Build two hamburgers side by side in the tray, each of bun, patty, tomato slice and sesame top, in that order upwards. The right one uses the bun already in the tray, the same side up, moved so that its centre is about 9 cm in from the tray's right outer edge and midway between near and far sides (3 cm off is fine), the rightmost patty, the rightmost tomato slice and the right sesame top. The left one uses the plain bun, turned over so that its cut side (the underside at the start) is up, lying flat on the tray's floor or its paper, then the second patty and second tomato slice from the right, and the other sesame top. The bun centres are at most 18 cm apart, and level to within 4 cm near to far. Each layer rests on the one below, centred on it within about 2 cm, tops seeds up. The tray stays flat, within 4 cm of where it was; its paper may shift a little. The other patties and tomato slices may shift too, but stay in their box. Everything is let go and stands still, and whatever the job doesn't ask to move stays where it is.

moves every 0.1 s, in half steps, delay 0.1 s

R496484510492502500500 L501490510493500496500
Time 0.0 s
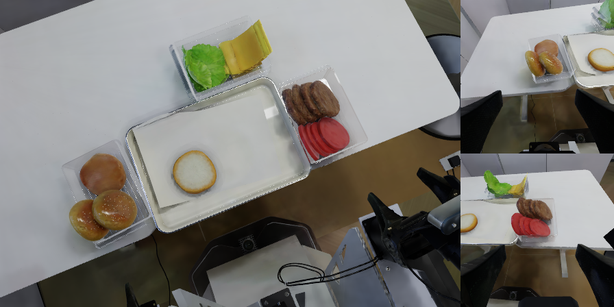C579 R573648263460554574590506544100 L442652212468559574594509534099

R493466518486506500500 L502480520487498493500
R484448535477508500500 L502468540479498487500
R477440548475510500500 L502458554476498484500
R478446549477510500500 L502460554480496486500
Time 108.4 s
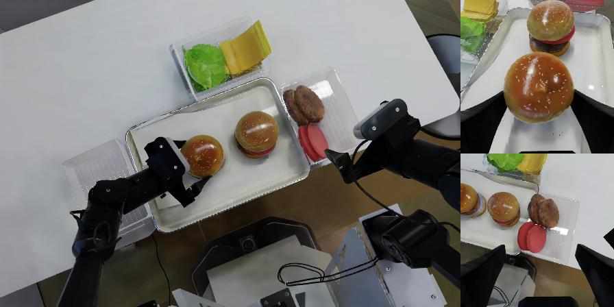C579 R553647284466583544579500561099 L480677276557570543558504418085

R494496503
R496496501
R496498501
R496498501
R496498501
R496496501
R496496501
R496498501
R496498501
R496498501
R496498501
hold
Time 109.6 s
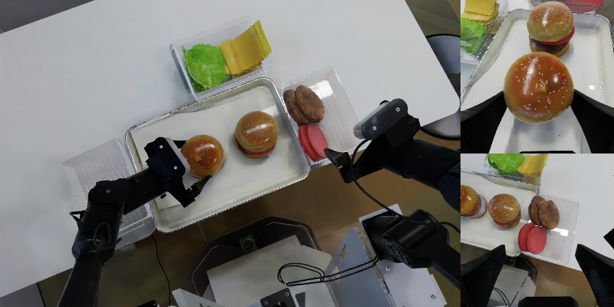C579 R552646285466583545579500561099 L480677276556570543557504418085

hold
hold
hold
hold
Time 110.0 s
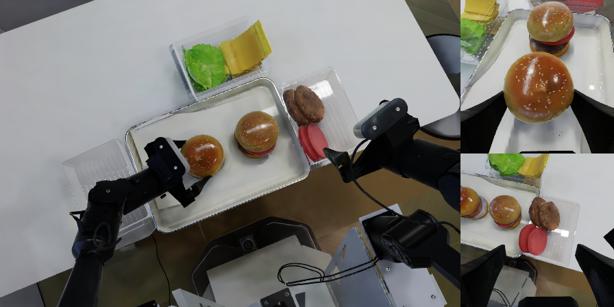C579 R552646285465582545579501561099 L480677276556570543557504418085

hold
L500500500500500500516
L501500501500500500516
L501500501500500500511
hold
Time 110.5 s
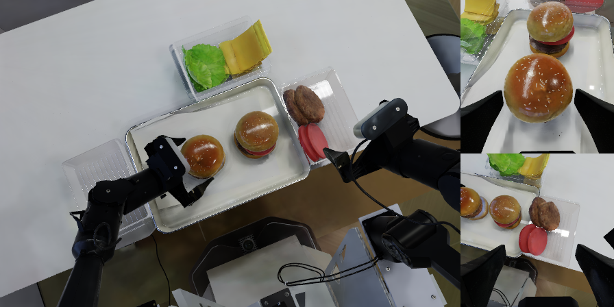C579 R552646285465582545579501561099 L480677276557570543557504418099

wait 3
L499480501
L499458501
L489432491496494501500
L481416480492490500500
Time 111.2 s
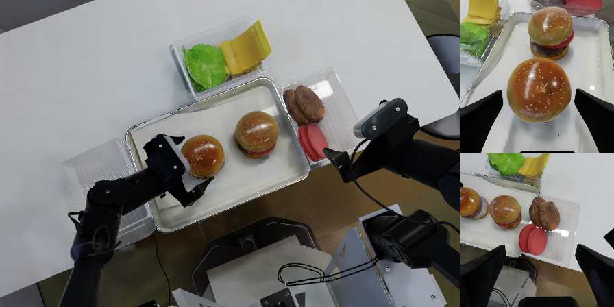C579 R552646285465582545579501561099 L480672276556570544558505419099

L465428464484478501500
L451444452480468502500
L443458447479460504500
L440464447480458505500
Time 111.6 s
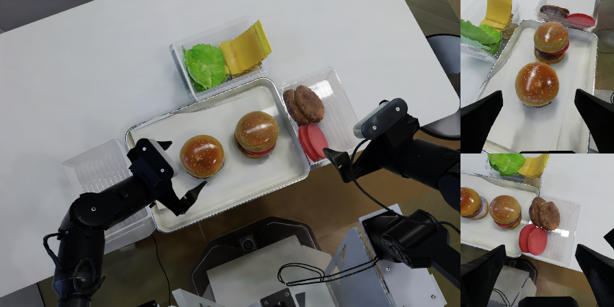C579 R552646285465582545579501561099 L474660270548574547570500428099

L442468445481456507500
L442472445483454505500
L444476448486454505500
L449480452489458505500
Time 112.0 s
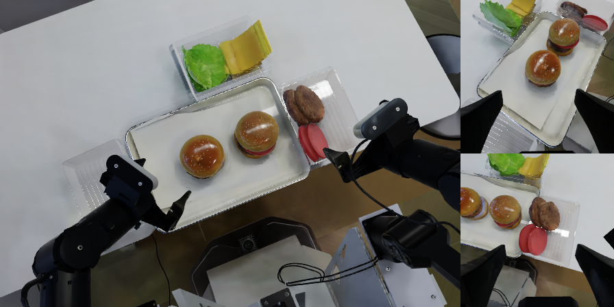C579 R552646285465582545579501561099 L466653262535579551585497447099

L461488463490468504500
L465490470493472504500
L469492474494474503500
L469492477496476504500
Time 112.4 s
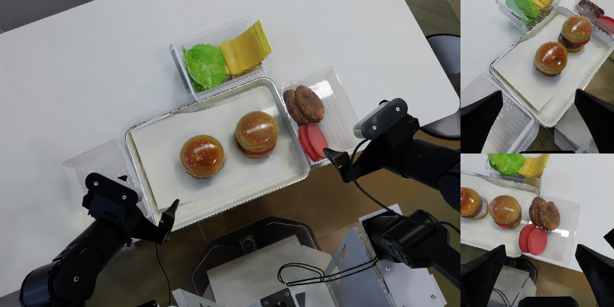C579 R552646285465582545579501561099 L461650257525581554592498461099

L472494480496480504500
L475496483496482504500
L479496484497484503500
L479496487497484503500
